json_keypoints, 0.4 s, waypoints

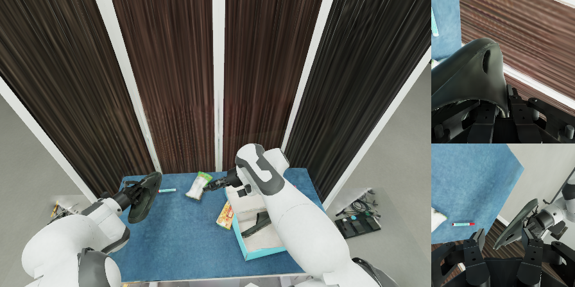R 449 34 363, -4 81 -58, -54 47 70, 51. L 512 346 294, 85 -47 -24, 39 26 88, 8. Camera -42 -16 1154, 69 3 -73, 3 -100 -2
{"right": {"points": [454.7, -63.1, 433.0, 468.7, 17.5, 338.2, 430.2, 51.1, 388.0]}, "left": {"points": [410.3, 402.6, 322.6, 517.7, 349.7, 306.5, 506.6, 342.2, 281.6]}}

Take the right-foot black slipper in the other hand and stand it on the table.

{"right": {"points": [460.4, -90.6, 407.6, 466.4, -17.9, 305.8, 421.8, 14.4, 351.4]}, "left": {"points": [387.5, 455.3, 305.8, 495.5, 406.1, 285.5, 488.7, 403.1, 266.5]}}
